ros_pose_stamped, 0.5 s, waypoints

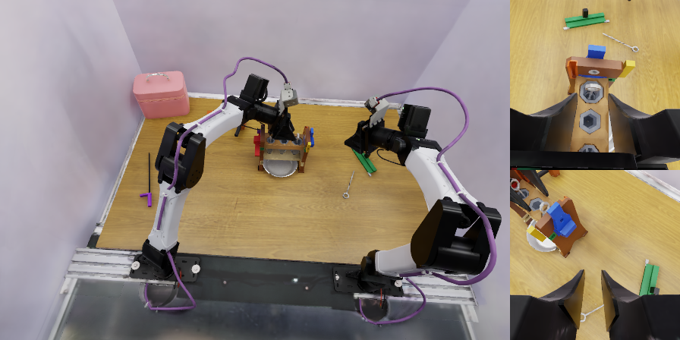R 387 -247 193, 66 60 -46, 65 -76 -6, 24. L 427 -67 165, 0 -93 -36, -99 -5 12, 41. Camera -171 36 843, 54 2 -84, 6 -100 2
right_pose: {position: {x: 0.3868, y: -0.2470, z: 0.1929}, orientation: {x: -0.806, y: -0.282, z: -0.479, w: 0.203}}
right_gripper: {position: 0.0239}
left_pose: {position: {x: 0.4275, y: -0.0672, z: 0.1650}, orientation: {x: 0.619, y: -0.543, z: 0.375, w: 0.425}}
left_gripper: {position: 0.0414}

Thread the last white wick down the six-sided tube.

right_pose: {position: {x: 0.3707, y: -0.2599, z: 0.1617}, orientation: {x: -0.886, y: -0.158, z: -0.409, w: 0.150}}
right_gripper: {position: 0.0236}
left_pose: {position: {x: 0.4330, y: 0.0254, z: 0.2145}, orientation: {x: 0.670, y: -0.486, z: 0.434, w: 0.357}}
left_gripper: {position: 0.0411}
